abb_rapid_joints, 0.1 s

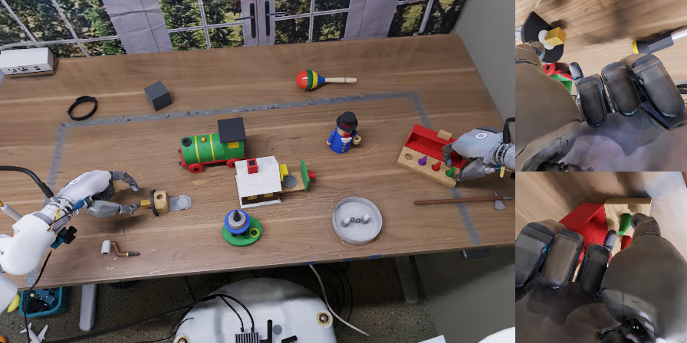R joints -71 -67 7 -70 -45 39 7, 447 -563 35, 1 -9 -100, -100 0 -1, 27, tips -45 -150 226, -41 -185 226, -17 -148 123, 4 -150 118, 19 -160 112. L joints 68 59 10 -97 12 -17 -8, 494 229 59, 1 -50 -86, 100 8 -3, 36, tips -71 137 224, -70 184 225, -34 144 125, -13 145 122, 3 153 113. Camera 44 12 879, 50 -9 -86, -17 -98 0
T_ROB_R: MoveAbsJ [-70.8,-66.6,7.2,-70.0,-45.0,39.2,7.2], vmax, fine, tool0;
T_ROB_R: g_MoveTo 27.2;
T_ROB_R: Set_thumb [-44.9,-150.1,226.1];
T_ROB_R: Set_index [-41.1,-184.9,226.0];
T_ROB_R: Set_middle [-16.6,-148.4,122.8];
T_ROB_R: Set_ring [3.8,-149.8,117.7];
T_ROB_R: Set_little [19.0,-160.1,111.8];
T_ROB_L: MoveAbsJ [67.6,59.2,10.2,-96.5,12.2,-16.9,-8.2], vmax, fine, tool0;
T_ROB_L: g_MoveTo 36.5;
T_ROB_L: Set_thumb [-70.5,136.6,224.3];
T_ROB_L: Set_index [-70.3,183.6,224.7];
T_ROB_L: Set_middle [-34.4,144.1,124.5];
T_ROB_L: Set_ring [-12.7,144.9,121.9];
T_ROB_L: Set_little [3.4,152.6,113.4];

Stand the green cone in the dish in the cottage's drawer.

T_ROB_R: MoveAbsJ [-69.0,-65.9,5.3,-68.5,-46.2,39.4,6.1], vmax, fine, tool0;
T_ROB_R: g_MoveTo 29.6;
T_ROB_R: Set_thumb [-44.4,-151.0,225.9];
T_ROB_R: Set_index [-41.0,-184.8,226.0];
T_ROB_L: g_MoveTo 38.0;
T_ROB_L: Set_thumb [-70.5,136.9,224.3];
T_ROB_L: Set_index [-70.0,183.0,224.6];
T_ROB_L: Set_little [3.4,152.7,113.3];
